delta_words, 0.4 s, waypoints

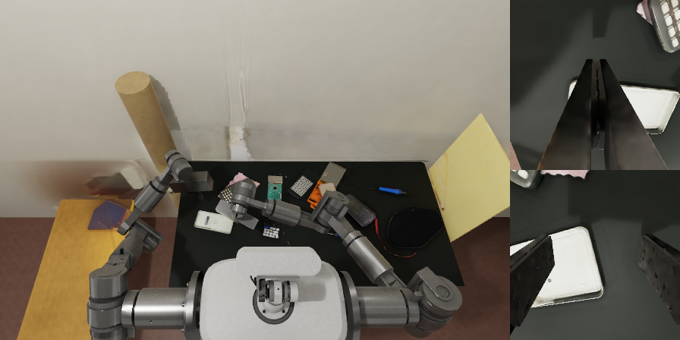R -67 1250 532, -7 95 30, 88 20 -43, 60. L -224 1227 625, 18 98 0, 98 -18 -2, 0. Camera 1316, 1 85 53, 100 -1 0

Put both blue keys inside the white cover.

R right 64 up 6 away 5 tipnear 8 cw 32 tipleft 1 open 1 L right 6 tipaway 1 cw 2
